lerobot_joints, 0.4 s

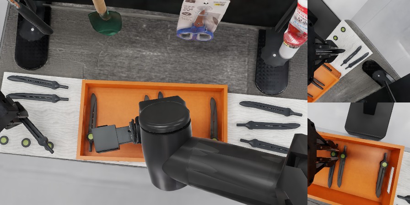R joints -67 -9 110 -75 -22 50 39, 411 -23 33, 1 0 -100, 97 24 1, 20. L joints -25 56 -49 -94 142 11 58, 427 279 93, 20 -17 -96, 72 -65 26, 13. Camera 298 -21 950, 21 2 -98, 9 -100 0
{"right_j1.pos": -66.7, "right_j2.pos": -8.8, "right_j3.pos": 110.3, "right_j4.pos": -75.3, "right_j5.pos": -22.2, "right_j6.pos": 50.2, "right_j7.pos": 39.4, "right_grip.pos": 19, "left_j1.pos": -25.2, "left_j2.pos": 56.4, "left_j3.pos": -49.3, "left_j4.pos": -93.7, "left_j5.pos": 141.9, "left_j6.pos": 11.0, "left_j7.pos": 57.9, "left_grip.pos": 12}

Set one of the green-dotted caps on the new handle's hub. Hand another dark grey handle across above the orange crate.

{"right_j1.pos": -66.3, "right_j2.pos": -8.7, "right_j3.pos": 110.3, "right_j4.pos": -74.6, "right_j5.pos": -22.1, "right_j6.pos": 50.0, "right_j7.pos": 39.6, "right_grip.pos": 8, "left_j1.pos": -25.2, "left_j2.pos": 56.4, "left_j3.pos": -49.3, "left_j4.pos": -93.7, "left_j5.pos": 141.9, "left_j6.pos": 11.0, "left_j7.pos": 57.9, "left_grip.pos": 0}
